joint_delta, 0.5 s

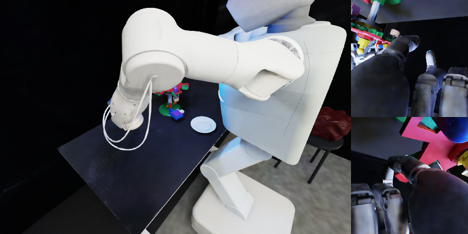R joints 90 -29 -9 68 -76 13 -14, 595 -58 166, -1 31 -95, -100 0 1, 0, tips -39 -91 193, -39 -95 193, -26 -75 100, -5 -78 93, 13 -85 83. L joints 129 -56 -80 94 -44 -40 21, 504 297 183, 34 -55 -77, 94 23 25, 22, tips -42 80 195, -42 109 195, -25 77 99, -4 79 94, 15 84 84. Camera -80 660 622, 51 -60 -62, -77 -64 0

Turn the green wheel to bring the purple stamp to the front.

R501543497440493512541500t500500500i500500500m500500500l500500500 L500500500500500500500502i500499500l500500500
